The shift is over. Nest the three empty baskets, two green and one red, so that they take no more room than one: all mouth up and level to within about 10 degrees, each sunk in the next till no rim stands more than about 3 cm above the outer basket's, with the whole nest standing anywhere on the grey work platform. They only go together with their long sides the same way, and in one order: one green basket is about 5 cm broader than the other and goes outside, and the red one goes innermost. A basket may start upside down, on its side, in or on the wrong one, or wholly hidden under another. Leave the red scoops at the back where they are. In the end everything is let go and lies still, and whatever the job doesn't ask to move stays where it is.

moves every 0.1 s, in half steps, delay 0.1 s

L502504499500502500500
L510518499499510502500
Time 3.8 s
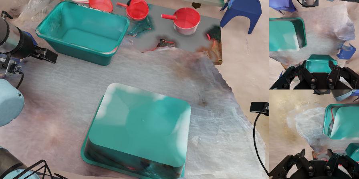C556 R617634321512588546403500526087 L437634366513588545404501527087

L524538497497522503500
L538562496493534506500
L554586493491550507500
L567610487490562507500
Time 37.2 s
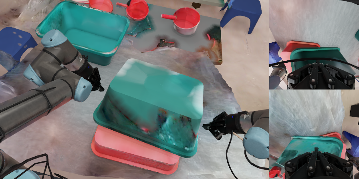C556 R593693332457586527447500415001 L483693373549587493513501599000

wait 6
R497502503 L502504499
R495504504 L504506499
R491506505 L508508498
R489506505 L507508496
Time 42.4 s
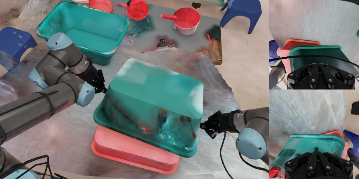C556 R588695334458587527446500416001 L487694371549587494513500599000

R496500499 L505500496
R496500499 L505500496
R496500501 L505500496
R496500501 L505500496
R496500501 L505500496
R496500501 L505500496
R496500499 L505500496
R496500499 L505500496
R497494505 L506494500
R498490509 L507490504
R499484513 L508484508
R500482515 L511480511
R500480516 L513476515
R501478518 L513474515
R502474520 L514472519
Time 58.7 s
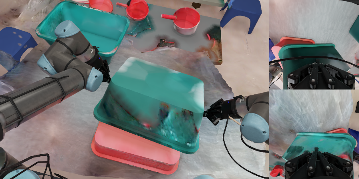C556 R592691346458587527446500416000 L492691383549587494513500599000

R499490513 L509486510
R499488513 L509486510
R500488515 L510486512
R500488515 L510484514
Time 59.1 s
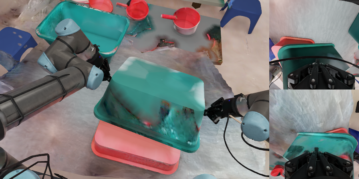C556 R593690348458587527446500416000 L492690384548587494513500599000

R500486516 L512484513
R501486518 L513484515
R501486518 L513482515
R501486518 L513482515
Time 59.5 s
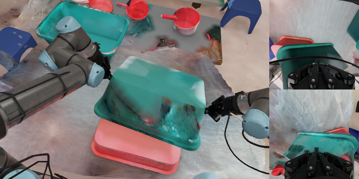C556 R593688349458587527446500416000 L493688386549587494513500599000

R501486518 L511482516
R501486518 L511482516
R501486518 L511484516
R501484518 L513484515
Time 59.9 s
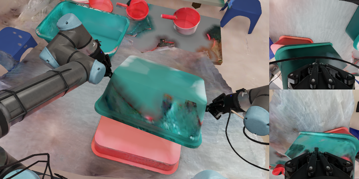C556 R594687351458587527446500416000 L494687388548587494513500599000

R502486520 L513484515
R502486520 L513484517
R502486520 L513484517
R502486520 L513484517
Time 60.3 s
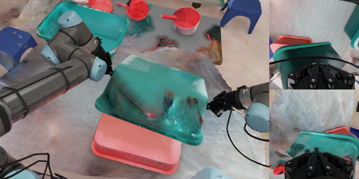C556 R595685353458587527446500416000 L494685390548587494513500599000

R502486520 L511484518
R502486520 L511484518
R502486520 L511484518
R502488520 L513484517
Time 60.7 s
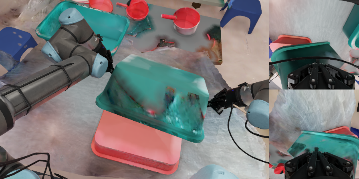C556 R595684355458587527446500416000 L495684392548587494513500599000

R502488520 L513484517
R502488520 L513484517
R502488520 L513484517
R502488520 L513484517
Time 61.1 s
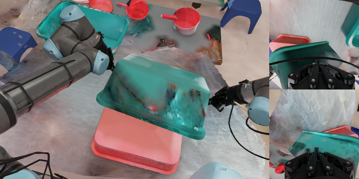C556 R596683357458587527446500416000 L496683394548587494513500599000

R502488520 L513486517
R502488520 L513486517
R502488520 L513486517
R502488520 L511486516
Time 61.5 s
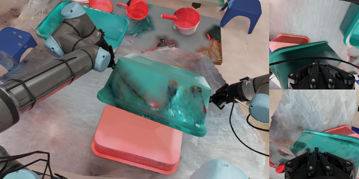C556 R597681359458587527446500416000 L497682396548587494513500599000

R500490516 L510488512
R500492515 L510488512
R500492515 L510490512
R499494513 L510490512
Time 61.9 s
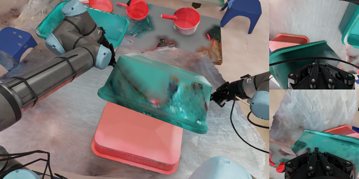C556 R598680361458587527446500416000 L497681398549587494513500599000

R500494515 L510490512
R499494513 L509490510
R499494513 L509492510
R497494513 L508492508
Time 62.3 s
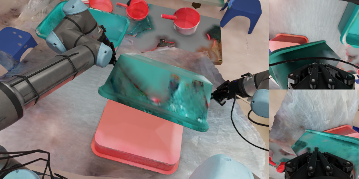C556 R598680363458587527446500416000 L498680399549587494513500599000

R497494511 L508492508
R497494511 L508492508
R499494511 L508492508
R498496509 L508492506
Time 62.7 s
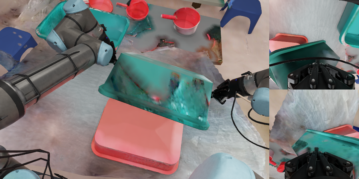C556 R598679364458587527446500416000 L498679400549587494513500599000

R498496509 L510492506
R498496509 L507494504
R496496509 L508494506
R496496509 L508494506
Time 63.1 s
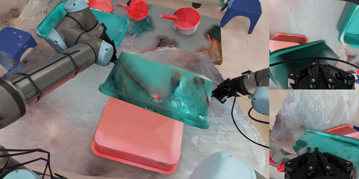C556 R599679365458587527446500416000 L499679401549587494513500599000

R496496509 L508494506
R496496509 L508494506
R496496509 L508492506
R498496507 L507494504
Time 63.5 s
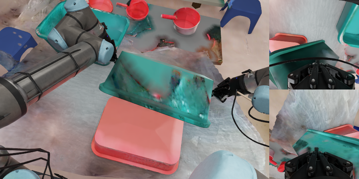C556 R599679365458587527446500416000 L499679402549587494513500599000

R496496507 L507494502
R495496505 L507494502
R495498504 L506494500
R495498504 L506496500
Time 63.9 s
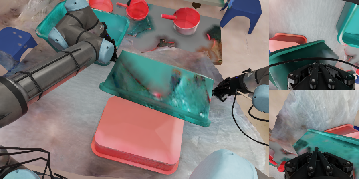C556 R599678366458587527446500416000 L499678403549587494513500599000

R495498504 L506496500
R495498504 L506496500
R495498504 L506496498
R494498502 L506496498
R494498502 L506496498
R494498502 L506496498
R494498502 L506496498
R494498502 L506496498
R494498502 L506496498
R497498505 L507496502
R498496509 L510494506
R499496511 L510494507
R500496515 L511492509
R500496515 L511492511
R498496515 L511492511
R499496517 L512492513
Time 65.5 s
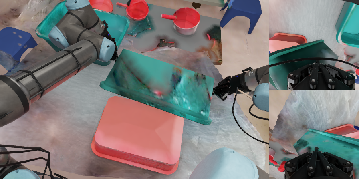C556 R600678367458587527446500416000 L500678404549587494513500599000

R499496519 L513492515
R502494520 L513492517
R502494520 L513492517
R502496522 L513492517
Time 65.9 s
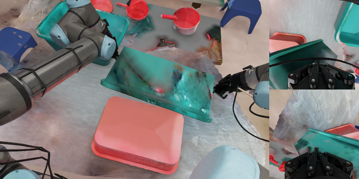C556 R600677369459587527446500416000 L500678406549587494513500599000

R502496522 L514494519
R500496523 L514494519
R500496523 L514494519
R500496523 L514494519
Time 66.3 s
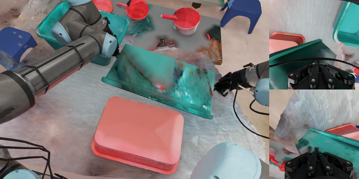C556 R601677372458587527446500416000 L501677408549587494513500599000

R500496523 L514494519
R500498523 L514494519
R500498523 L513496517
R500498523 L513496517
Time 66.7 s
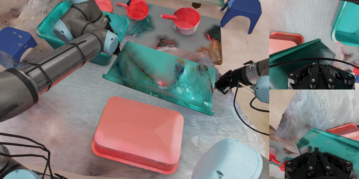C556 R602676374459587527446501416000 L502677411549587494513500599000

R500498523 L513496517
R500498523 L514496519
R502498522 L514496519
R502498522 L514496519
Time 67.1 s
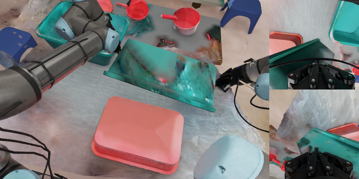C556 R603676376459587527446501416000 L503676413549587494513500599000

R502498522 L514496519
R500500523 L514496519
R500500523 L514496519
R500500523 L514496519
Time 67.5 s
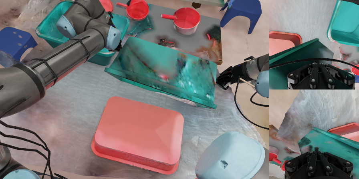C556 R604676379458587527446500416000 L504676416549587494513500599000

R500500523 L514496519
R500500523 L514496519
R500498523 L514496519
R500498523 L514496519
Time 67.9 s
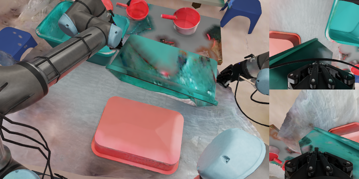C556 R605676382459587527446501416000 L505676418549587494513500599000

R500498523 L513496517
R500500523 L514496519
R502500522 L514498519
R502500522 L516498518
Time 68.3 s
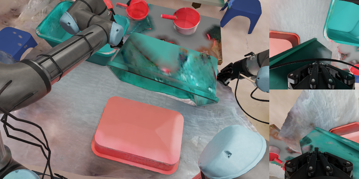C556 R606676384458587527446500416000 L506676420549587494513500599000

R502500522 L516498518
R502500522 L516498518
R500500523 L514498519
R500500523 L514498519
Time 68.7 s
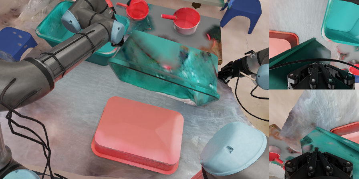C556 R607676386458587527446500416000 L507676423549587494513500599000

R501500525 L514498519
R501500525 L514498519
R501500525 L514498519
R500500523 L516498518
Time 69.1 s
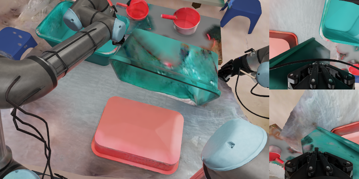C556 R607676389458587527446500416000 L508676425549587494513500599000

R502500522 L515498517
R499500519 L512498513
R499500517 L512498513
R499500517 L511498511
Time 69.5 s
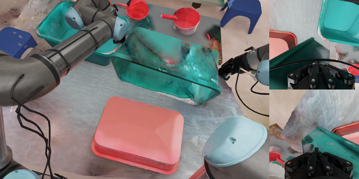C556 R608676391458587527446500416000 L508676428548587494513500599000

R498500515 L511498511
R498500515 L511498511
R498500515 L511498509
R497500513 L511498509
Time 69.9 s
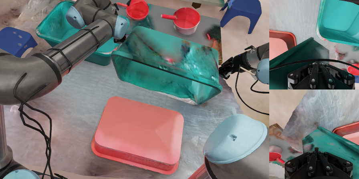C556 R609676392458587527446500416000 L509676429548587494513500599000

R497500513 L510496507
R497500513 L510496507
R497500511 L510496507
R497500511 L510498507
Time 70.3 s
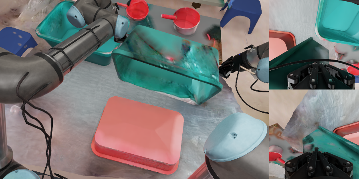C556 R609676394458587527446500416000 L509677430548587494513500599000

R497500511 L510498507
R497500511 L510498506
R496500509 L509498504
R496500509 L509498504
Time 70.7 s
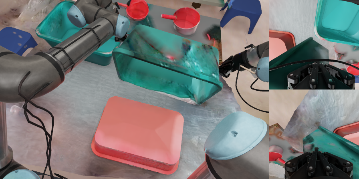C556 R610676395458587527446500416000 L510677431549587494513500599000

R494500510 L509498504
R494500510 L510498506
R494502510 L510498506
R494502510 L510498506
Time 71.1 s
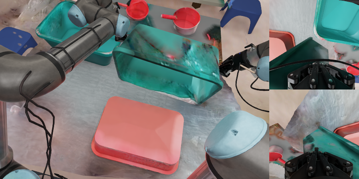C556 R610677396458587527446500416000 L510677432549587494513500599000

R494500510 L509498504
R494500508 L509498502
R493500506 L509496502
R493500504 L508496500
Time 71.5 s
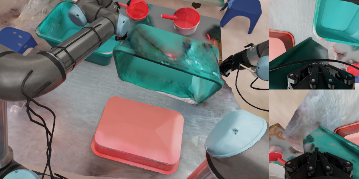C556 R610677396458587527446500416000 L510677433549587494513500599000

R493500504 L508496500
R493500504 L508496498
R493500504 L508496498
R493500504 L508496498
R492500502 L506496498
R492500502 L506496498
R492500502 L508496498
R492500502 L508496498
R492500502 L508496498
R492500502 L508496498
R493500506 L509498502
R494502510 L510498506
R497502513 L511500509
R498502515 L511500511
R499502517 L511500511
R499502517 L512500513
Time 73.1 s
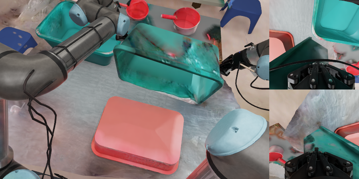C556 R611677397458587527446500416000 L511677434549587494513500599000

R499504519 L512500513
R500504521 L513502515
R500504523 L515502517
R500504523 L516502518
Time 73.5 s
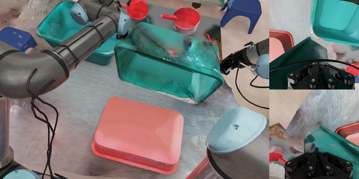C556 R611677399458587527446500416000 L512678436549587494513500599000

R501504525 L516502518
R501506525 L516502518
R501506525 L516502518
R500506523 L516502518
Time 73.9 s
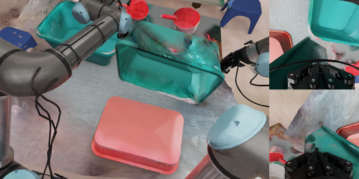C556 R612678402458587527446500416000 L513678438548587494513500599000

R500506523 L516504518
R498506523 L516504518
R498506523 L514504519
R498506523 L514504519
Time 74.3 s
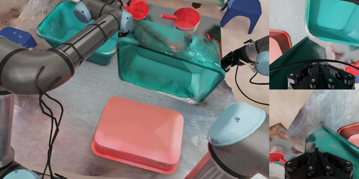C556 R613679404458587527446500416000 L513679441548587494513500599000

R498506523 L515504517
R500506523 L515504517
R501508525 L515504517
R500508523 L515504517
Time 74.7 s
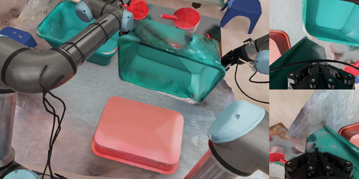C556 R614680407458587527446500416000 L514680443548587494513500599000

R500508523 L516506518
R500508523 L516506518
R498508523 L516506518
R498508523 L515506517
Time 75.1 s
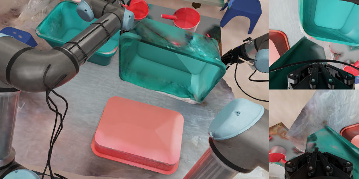C556 R615681409458587527446500416000 L515681446548587494513500599000

R498510523 L515506517
R498510523 L515506517
R498510523 L515506517
R498510523 L515506517
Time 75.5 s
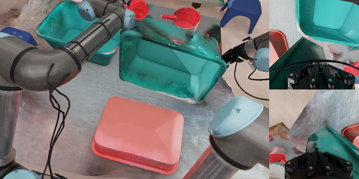C556 R616682411458587527446500416000 L516682448548587494513500599000

R500510523 L515506517
R500510523 L515506517
R498510523 L515506517
R498510523 L515508517
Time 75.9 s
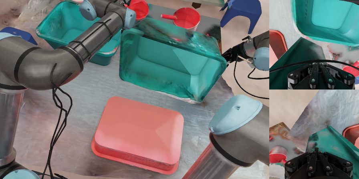C556 R617683414458587527446500416000 L517683450548587494513500599000

R498510523 L515508517
R498510523 L515508517
R498510523 L515508517
R498510521 L515508517
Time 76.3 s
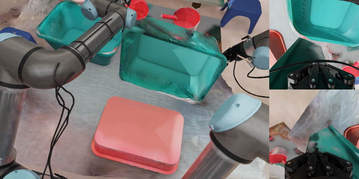C556 R617684416458587527446500416000 L518684453548587494513500599000

R497508518 L513506511
R497508518 L513506511
R496508516 L513506509
R496508516 L513504509
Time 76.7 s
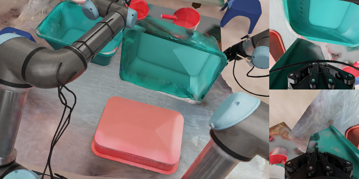C556 R618685418458587527446500416000 L518686454548587494513500599000

R496508516 L513504509
R496508516 L512504507
R496508514 L512504507
R495506512 L512502505
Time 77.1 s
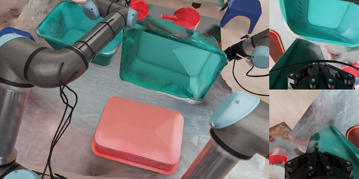C556 R619686419458587527446500416000 L519687456548587494513500599000

R495506512 L512502505
R494506510 L512502505
R494504510 L511502503
R494504510 L511502503
